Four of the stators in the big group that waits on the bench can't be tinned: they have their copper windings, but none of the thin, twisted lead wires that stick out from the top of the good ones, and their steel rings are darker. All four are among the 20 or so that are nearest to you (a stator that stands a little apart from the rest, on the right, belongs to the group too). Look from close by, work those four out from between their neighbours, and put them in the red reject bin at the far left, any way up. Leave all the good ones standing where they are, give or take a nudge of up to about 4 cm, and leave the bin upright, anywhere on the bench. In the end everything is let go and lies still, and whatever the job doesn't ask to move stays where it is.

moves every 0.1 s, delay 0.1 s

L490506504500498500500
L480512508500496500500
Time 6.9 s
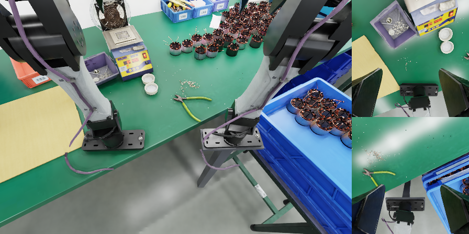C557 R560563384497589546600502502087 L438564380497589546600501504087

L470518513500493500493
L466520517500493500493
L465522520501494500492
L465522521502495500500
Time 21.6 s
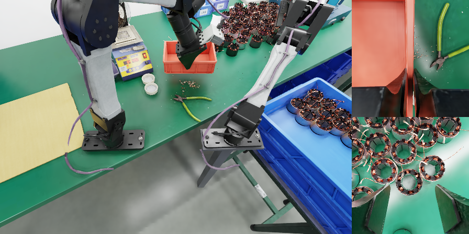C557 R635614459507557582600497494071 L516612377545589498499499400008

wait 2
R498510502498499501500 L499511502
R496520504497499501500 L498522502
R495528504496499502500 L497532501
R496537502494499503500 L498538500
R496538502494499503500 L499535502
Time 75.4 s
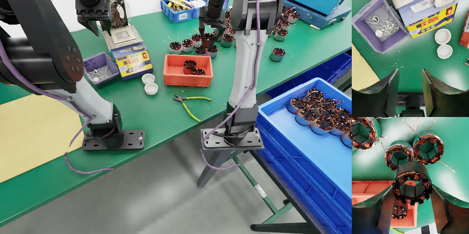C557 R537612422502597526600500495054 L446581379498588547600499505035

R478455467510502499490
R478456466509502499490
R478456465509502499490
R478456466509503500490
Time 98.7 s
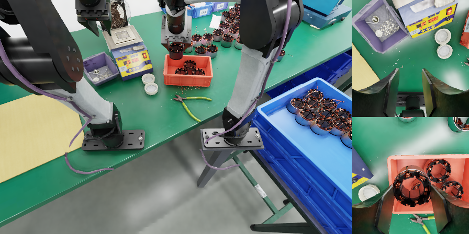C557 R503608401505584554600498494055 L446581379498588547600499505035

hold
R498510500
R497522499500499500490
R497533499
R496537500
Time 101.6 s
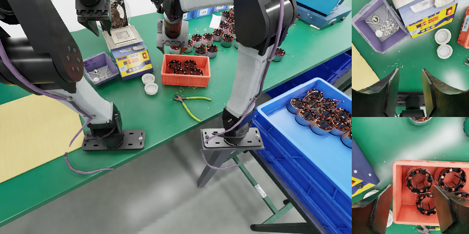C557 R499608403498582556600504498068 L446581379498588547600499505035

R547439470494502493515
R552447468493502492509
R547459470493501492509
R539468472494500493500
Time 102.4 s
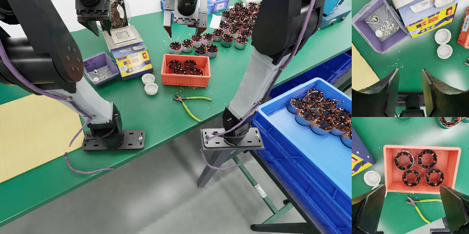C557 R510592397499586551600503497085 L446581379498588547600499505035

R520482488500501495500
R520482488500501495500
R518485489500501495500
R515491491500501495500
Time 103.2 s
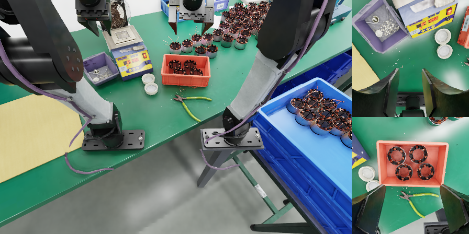C557 R514587393503586552600499496085 L446581379498588547600499505035

R500503501
R498502502
R498502502
R498502502
R498502502
R498502502
R498502502
R498502502
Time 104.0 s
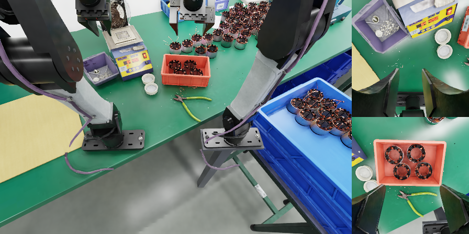C557 R515587393504586551600498496085 L446581379498588547600499505035

R498501501
hold
hold
hold
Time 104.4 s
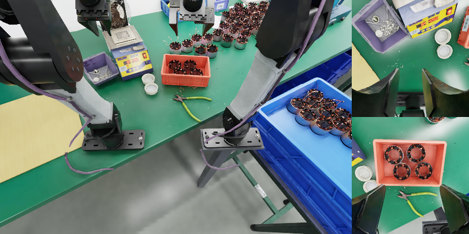C557 R515587393504586551600498496085 L446581379498588547600499505035

hold
hold
hold
hold
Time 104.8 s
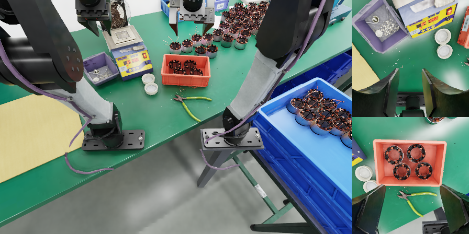C557 R515587393504586551600498496085 L446581379498588547600499505035

hold
hold
hold
hold
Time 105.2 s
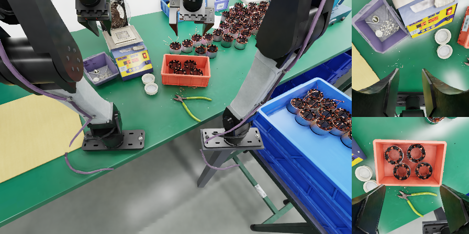C557 R515587393504586551600498496085 L446581379498588547600499505035

hold
hold
hold
hold
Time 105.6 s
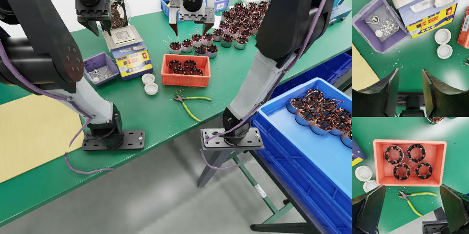C557 R515587393504586551600498496085 L446581379498588547600499505035

done
